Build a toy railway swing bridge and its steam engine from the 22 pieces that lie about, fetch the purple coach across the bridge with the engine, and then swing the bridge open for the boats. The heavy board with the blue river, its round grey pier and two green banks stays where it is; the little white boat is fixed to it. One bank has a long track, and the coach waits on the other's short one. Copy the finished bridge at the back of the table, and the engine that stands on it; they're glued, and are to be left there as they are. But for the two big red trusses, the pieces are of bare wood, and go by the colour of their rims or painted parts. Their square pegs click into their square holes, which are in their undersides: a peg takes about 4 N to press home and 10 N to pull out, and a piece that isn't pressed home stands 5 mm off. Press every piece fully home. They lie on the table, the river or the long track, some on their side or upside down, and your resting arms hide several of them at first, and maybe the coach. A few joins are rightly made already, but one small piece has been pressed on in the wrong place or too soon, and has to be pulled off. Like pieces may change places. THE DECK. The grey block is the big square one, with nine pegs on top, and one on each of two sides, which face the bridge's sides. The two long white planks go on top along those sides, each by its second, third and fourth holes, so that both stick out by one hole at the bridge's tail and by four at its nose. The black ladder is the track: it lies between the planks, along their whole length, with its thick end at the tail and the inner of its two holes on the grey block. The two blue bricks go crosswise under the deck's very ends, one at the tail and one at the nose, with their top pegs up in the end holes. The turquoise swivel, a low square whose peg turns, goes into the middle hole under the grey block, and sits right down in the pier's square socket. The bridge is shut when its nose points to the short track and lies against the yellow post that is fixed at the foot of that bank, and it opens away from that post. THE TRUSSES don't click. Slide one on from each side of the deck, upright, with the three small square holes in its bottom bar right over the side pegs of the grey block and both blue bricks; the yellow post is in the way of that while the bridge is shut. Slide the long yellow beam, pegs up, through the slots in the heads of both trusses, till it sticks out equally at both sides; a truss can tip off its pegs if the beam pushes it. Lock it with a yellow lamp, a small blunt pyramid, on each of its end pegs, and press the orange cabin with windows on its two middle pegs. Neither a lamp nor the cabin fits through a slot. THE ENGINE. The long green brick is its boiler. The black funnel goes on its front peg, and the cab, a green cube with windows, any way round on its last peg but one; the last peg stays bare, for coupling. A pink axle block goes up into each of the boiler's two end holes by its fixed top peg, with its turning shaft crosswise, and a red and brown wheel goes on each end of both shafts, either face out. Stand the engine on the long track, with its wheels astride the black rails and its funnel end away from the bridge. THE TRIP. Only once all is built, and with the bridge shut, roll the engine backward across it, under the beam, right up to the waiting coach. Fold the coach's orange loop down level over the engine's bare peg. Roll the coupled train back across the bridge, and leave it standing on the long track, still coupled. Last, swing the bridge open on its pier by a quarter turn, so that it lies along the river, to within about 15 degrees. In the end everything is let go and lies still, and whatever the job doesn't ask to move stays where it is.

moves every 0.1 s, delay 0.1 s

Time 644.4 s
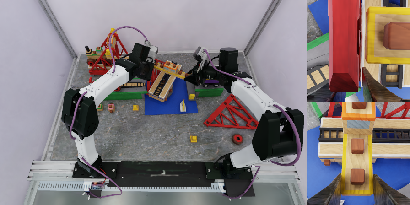C561 R536659376416534543546501589031 L494674391533572561589498455014

hold
hold
hold
hold
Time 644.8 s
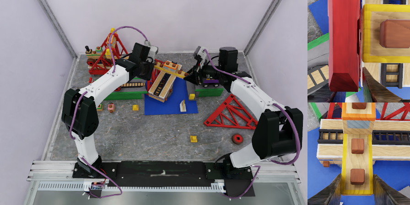C561 R535659377416533542545501589031 L494674391533572561589498455014

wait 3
R502501500
R504501499
R506501499
R507501499
R509501499
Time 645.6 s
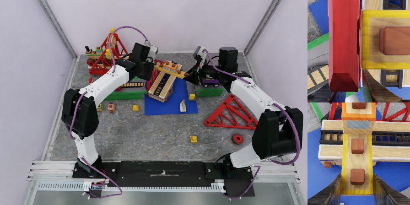C561 R535658377415533541544502590031 L494674391533572561589498455014

R509502498
R508503498
R507504498
R504505498
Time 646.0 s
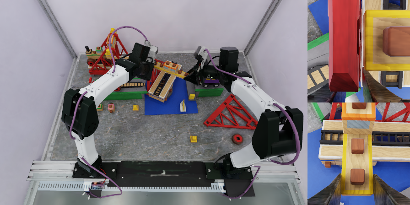C561 R535658377415532541544502590031 L494674391533572561589498455014

R503506498
R502505497
R503504497
R504503497
R504502497
R505501498
R506500499
R506500500
R507499501500502499490
R507501501
R507503502
R506504501
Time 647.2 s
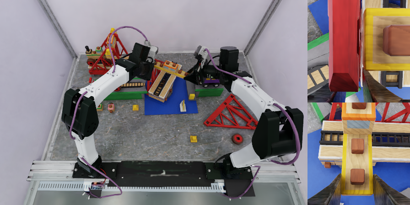C561 R535658377415532541544502590031 L494674391533572561589498455014

R505505501
R504506500
R503506499
R503507499
R503507498
R503507499
R502506499
R502506499
R501506499
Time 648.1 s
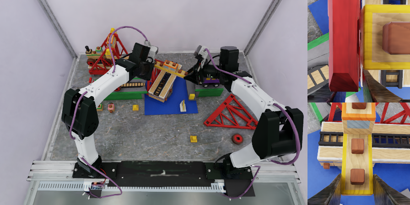C561 R535657377415532542544501590031 L494674391533572561589498455014

R501506499
R502506500
R503506500
R503506500499502498490
R503506500499502498490
R503505500
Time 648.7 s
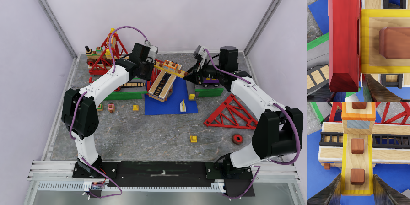C561 R535658377415532542544501590031 L494674391533572561589498455014

R502505499
R502504498
R501504498
R501503498
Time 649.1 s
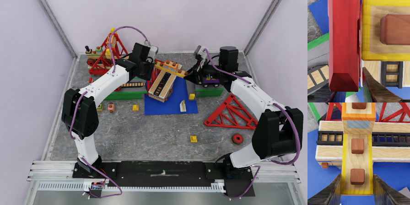C561 R535658377416533543545500589031 L494674391533572561589498455014

R500503498
R500502498
R500501498
hold
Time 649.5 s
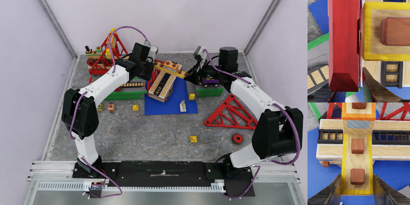C561 R536659377416533543546501589031 L494674391533572561589498455014

hold
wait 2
R502499499
R504499499
R506499498
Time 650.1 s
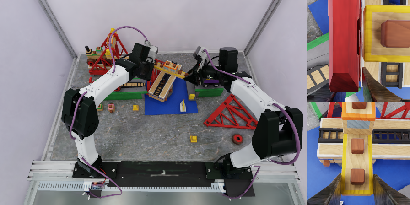C561 R536659377416534542545502589031 L494674391533572561589498455014

R508497498
R509497497
R510495496
R508494496
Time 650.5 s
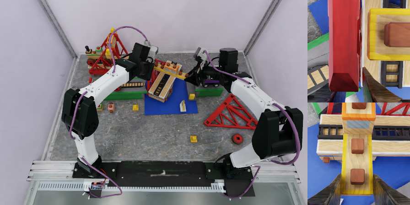C561 R537661376416535542546502589031 L494674391533572561589498455014

R504492496502498502490
R502491496503498503490
R501491496503498503490
R501490497503498503490
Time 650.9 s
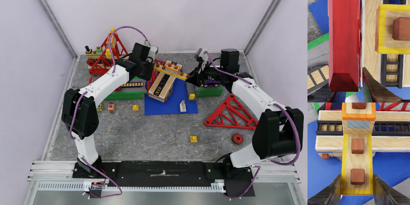C561 R538662376417536542546502589031 L494674391533572561589498455014

R501487499503498502490
R501487500504499502490
R500489501503499502490
R499492502
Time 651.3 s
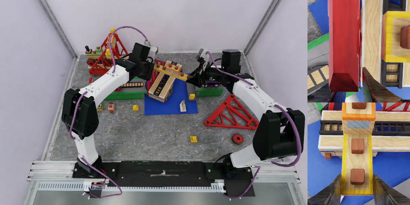C561 R539660375416534542545502589031 L494674391533572561589498455014

R499496502
R500499503
R500499503
R500499502
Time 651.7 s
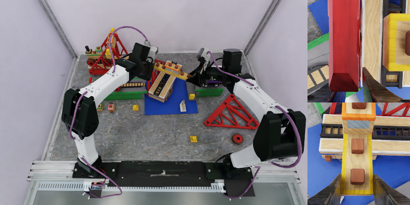C561 R538659375415533541544501590031 L494674391533572561589498455014

R500500502
R500500502
R500500502
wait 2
R500502501
